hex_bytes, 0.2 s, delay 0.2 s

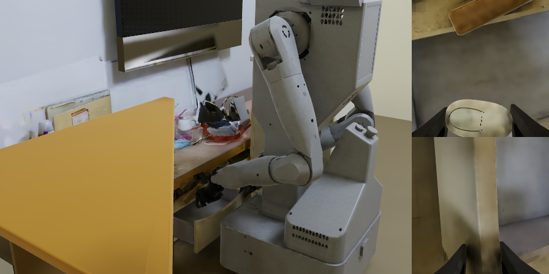R 178 985 1919, -46 87 16, -73 -47 50, 28. L -14 946 1748, -37 82 44, 76 -1 65, 52. Camera 1081, 0 34 94, 100 0 0

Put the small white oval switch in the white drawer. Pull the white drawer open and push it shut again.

800800800800800800D127B87DD9578247F37E8E14
